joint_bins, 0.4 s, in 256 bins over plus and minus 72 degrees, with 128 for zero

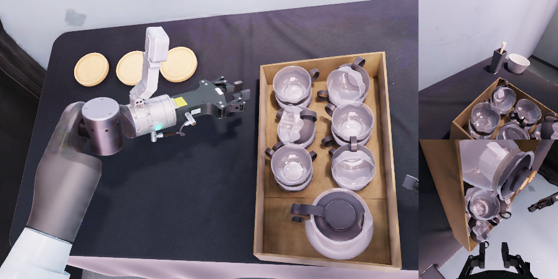R joints 6 82 -36 -126 -61 -13 7, 361 -129 178, 50 69 -53, -14 66 73, 25. L joints -28 43 28 -82 -43 29 -43, 524 172 169, 49 -77 -42, -74 -61 26, 22. Camera 160 -1 875, 34 28 -90, 13 -96 -25

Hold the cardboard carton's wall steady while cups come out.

135 129 128 125 88 106 113 88 113 126 137 138 127 146 112 73
